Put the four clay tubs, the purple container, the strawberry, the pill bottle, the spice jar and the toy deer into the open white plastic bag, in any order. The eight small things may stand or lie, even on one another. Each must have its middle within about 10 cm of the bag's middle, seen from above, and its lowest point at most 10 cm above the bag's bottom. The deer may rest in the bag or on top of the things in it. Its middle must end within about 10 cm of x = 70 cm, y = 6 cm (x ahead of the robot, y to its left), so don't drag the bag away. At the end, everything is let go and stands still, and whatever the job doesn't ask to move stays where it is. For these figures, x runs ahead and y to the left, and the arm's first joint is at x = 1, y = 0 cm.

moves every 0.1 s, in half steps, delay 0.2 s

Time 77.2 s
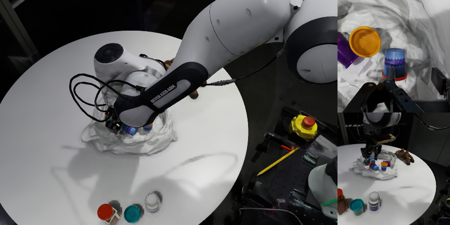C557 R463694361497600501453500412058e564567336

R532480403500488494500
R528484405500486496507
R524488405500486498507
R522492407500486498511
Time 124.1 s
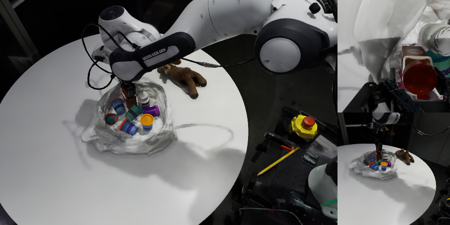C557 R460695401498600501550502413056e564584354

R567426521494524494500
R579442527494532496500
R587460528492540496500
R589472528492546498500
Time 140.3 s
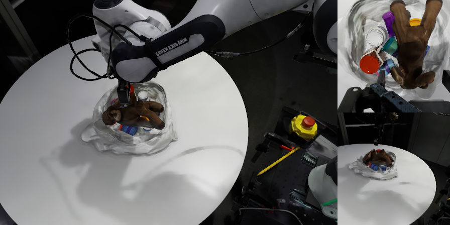C557 R468670379499600503499503400085e573558340

R504494498
R504496498
hold
hold
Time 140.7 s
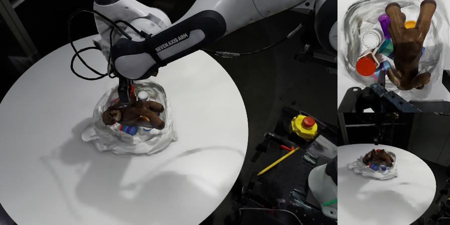C557 R469669378500600500499500400085e574558340

hold
hold
hold
hold
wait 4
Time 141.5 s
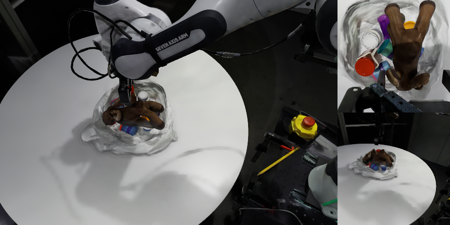C557 R469669377500600499500499400085e574558340

hold
hold
hold
hold
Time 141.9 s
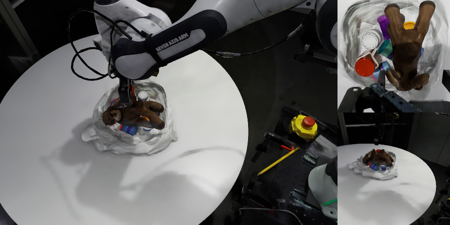C557 R469669377500600499500499400085e574558340

hold
hold
hold
hold
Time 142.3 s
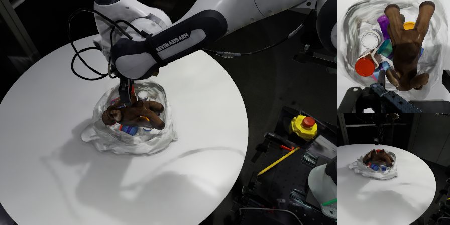C557 R469669377500600499500499400085e574558340

hold
hold
hold
hold
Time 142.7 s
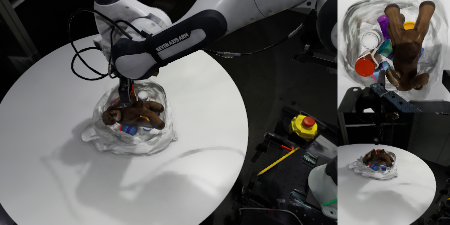C557 R469669377500600499500499400085e574558340

done
